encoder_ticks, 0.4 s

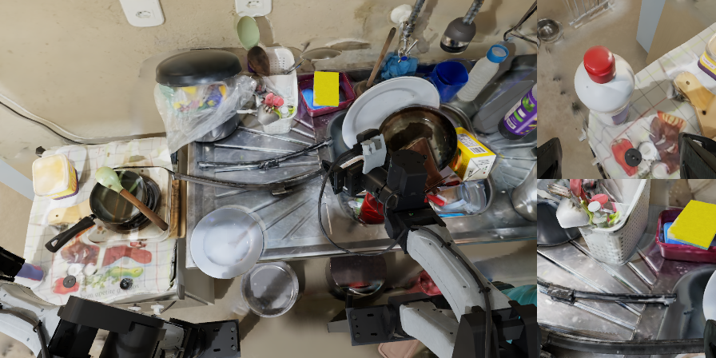R joints 2 69 31 12 -23 -4, 357 -149 157, 81 42 -41, 42 -90 -10, 97. L joints 70 86 61 -20 11 11, 173 612 159, 41 58 -70, 82 -58 0, 70. Camera 3 46 884, 40 -2 -92, -9 -100 -1
2075,2834,2396,2185,1789,2002,97,2843,3030,2741,1820,2173,2171,70

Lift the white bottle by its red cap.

1960,2698,2301,2182,1466,1892,98,2857,3059,2739,1893,2163,2146,69
